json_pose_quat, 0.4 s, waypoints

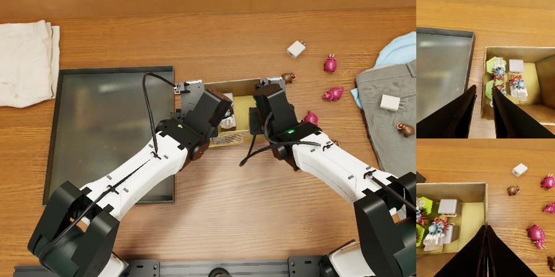R 385 -116 90, 66 2 -75, 5 -100 1, 4. L 364 63 113, 62 5 -78, 8 -100 0, 29. Camera 17 29 898, 34 0 -94, -2 -100 -1
{"right": {"position": [0.385, -0.116, 0.090], "rotation": [0.003, -0.935, -0.025, -0.353], "gripper": 0.004}, "left": {"position": [0.364, 0.063, 0.113], "rotation": [0.012, -0.943, -0.038, -0.331], "gripper": 0.029}}

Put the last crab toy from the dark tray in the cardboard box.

{"right": {"gripper": 0.000}, "left": {"position": [0.371, 0.062, 0.091], "rotation": [0.015, -0.937, -0.029, -0.348]}}
